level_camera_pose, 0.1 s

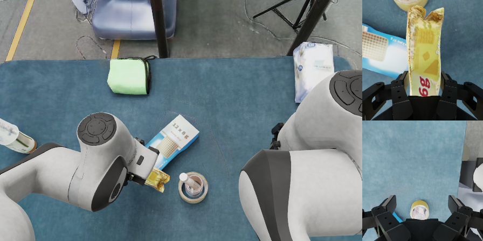R 195 572 128, 3 100 -2, 4 -2 -100, 85. L -160 758 173, 1 100 1, -42 1 -91, 49. Camera 880, -3 92 39, 100 3 0
R549643282503600498504498400085 L460689293501600501458501409049

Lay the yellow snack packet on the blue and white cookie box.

L461689299500600500482500402049
